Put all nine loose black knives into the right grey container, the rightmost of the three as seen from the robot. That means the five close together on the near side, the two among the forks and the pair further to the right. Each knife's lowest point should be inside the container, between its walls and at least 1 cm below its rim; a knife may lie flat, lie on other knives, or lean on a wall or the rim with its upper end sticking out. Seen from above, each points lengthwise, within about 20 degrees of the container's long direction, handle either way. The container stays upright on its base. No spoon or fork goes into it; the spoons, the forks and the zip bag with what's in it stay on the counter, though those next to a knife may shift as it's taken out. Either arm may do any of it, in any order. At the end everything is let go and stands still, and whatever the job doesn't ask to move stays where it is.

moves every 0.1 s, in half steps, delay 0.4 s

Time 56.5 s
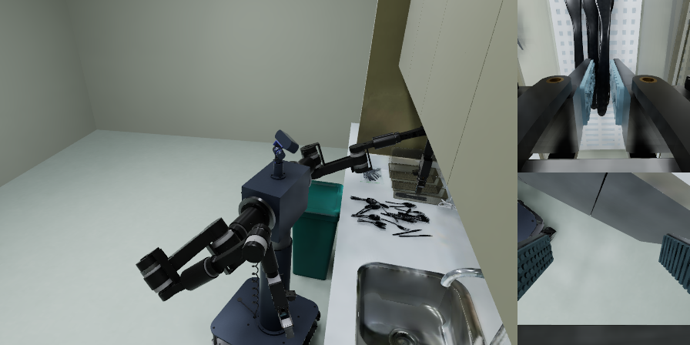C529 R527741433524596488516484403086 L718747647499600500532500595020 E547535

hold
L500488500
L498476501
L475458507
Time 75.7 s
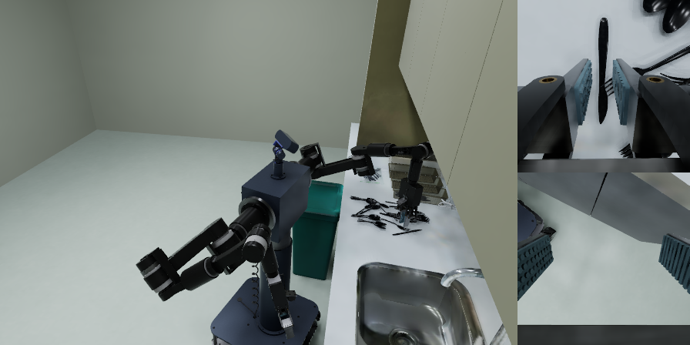C529 R527741433524596488516484403086 L669742569506600500471501596020 E547535

L500514500
L500508500
L500506500
L500502500500500500488
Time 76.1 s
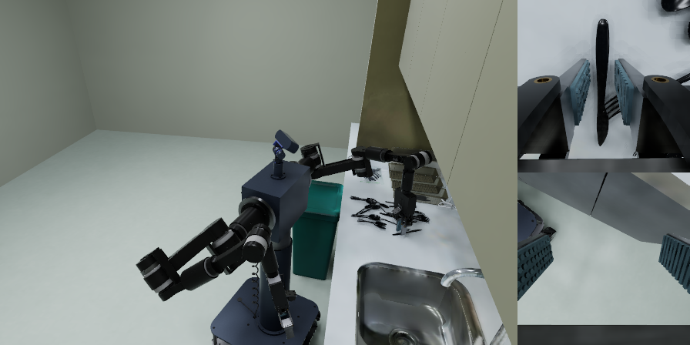C529 R527741433524596488516484403086 L668752569509600500472502596022 E547535

L500502500500500500487
L500500500500498500491
hold
L499496502
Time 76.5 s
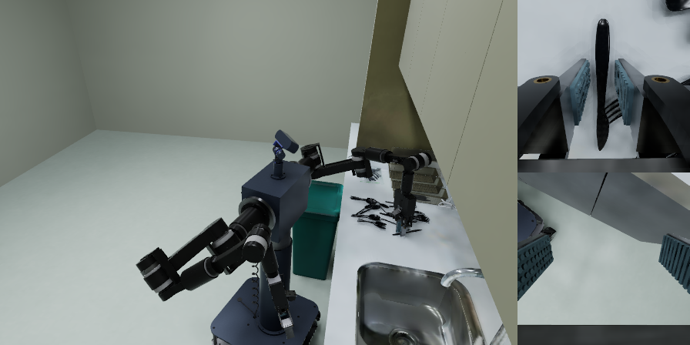C529 R527741433524596488516484403086 L668752569509600500472502596019 E547535

hold
hold
L502494492
L505486485
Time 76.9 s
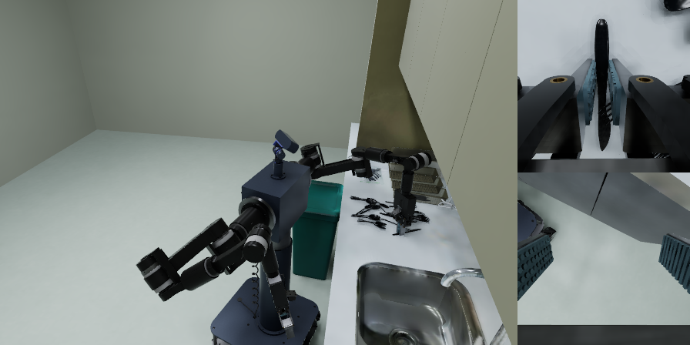C529 R527741433524596488517484403086 L668753569509600500471502596011 E547535

L507476477
L508470473
L503454484502500501500
L499438496504500501500
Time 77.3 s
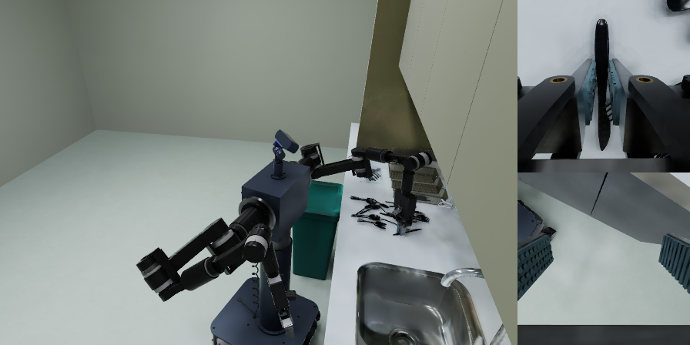C529 R527741433524596488517484403086 L668751568509600500471503596011 E547535

L498450499
L499468498
L500486500
L500496500
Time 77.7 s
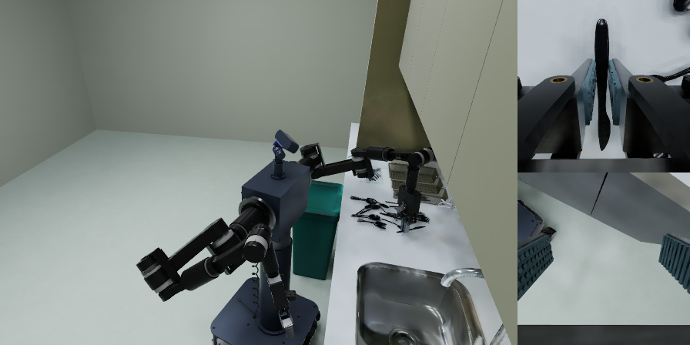C529 R527741433524596488517484403086 L670741565509600502471501596011 E547535

hold
hold
L505500512502504501500
L511500526502506501500
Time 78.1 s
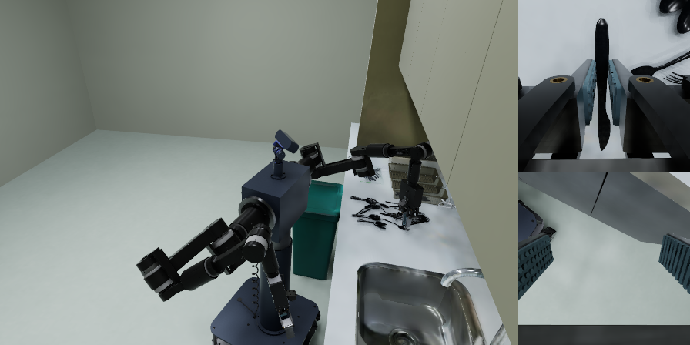C529 R527741433524596488517484403086 L669737564509600502471501596011 E547535

L523498555500512500500
L536496582500518500500
L546496605500520500500
L552496620498522499500
L555494625498522499500
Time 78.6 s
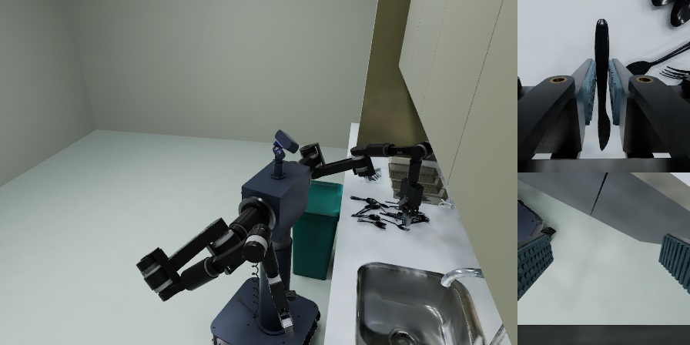C529 R527741433524596488516484403086 L672737570509600502477500597011 E547535

L555496625500522500500
L554496627500522500500
L553496624500524500500
L553496624500522500500
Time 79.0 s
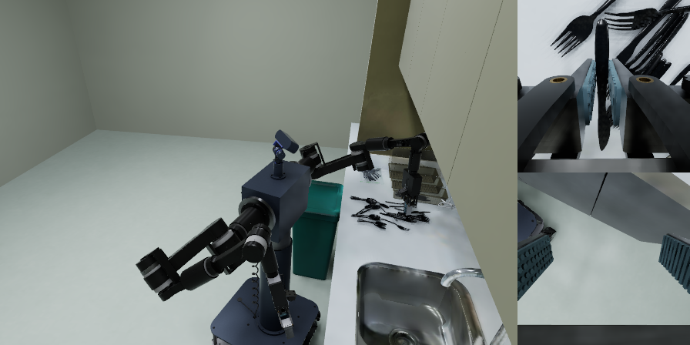C529 R527741433524596488516484403086 L682736594509600500495500600011 E547535

L553496624500522500500
L551498624500522500500
L553502624500522500500
L537534586500514500500
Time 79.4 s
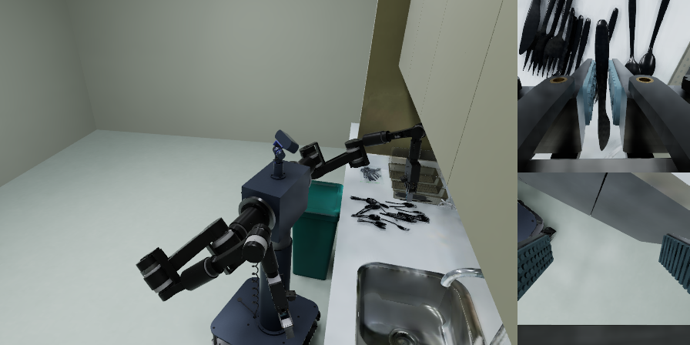C529 R527741433524596488516484403086 L693736620510600499515499599011 E547535

L523564555498506501500
L509558526
L500538506
L500520500500500500511
